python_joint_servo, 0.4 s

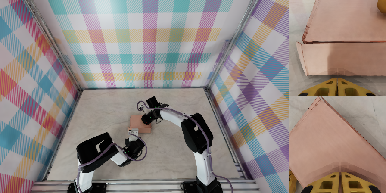R joints 31 122 87 -28 -20 -5, 400 0 54, 18 51 -84, 68 -68 -26, 0. L joints -55 115 34 41 -46 -30, 312 67 12, 89 -2 -46, -4 -100 -3, 0. Camera -56 -8 860, 64 0 -77, -1 -100 -1
right.servo_j([0.543, 2.130, 1.525, -0.495, -0.350, -0.093])
right.gripper.move(0.000)
left.servo_j([-0.962, 2.011, 0.593, 0.716, -0.808, -0.523])
left.gripper.move(0.000)

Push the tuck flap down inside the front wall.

right.servo_j([0.544, 2.142, 1.529, -0.509, -0.351, -0.089])
left.servo_j([-0.804, 1.538, 0.417, 0.427, -0.407, -0.479])
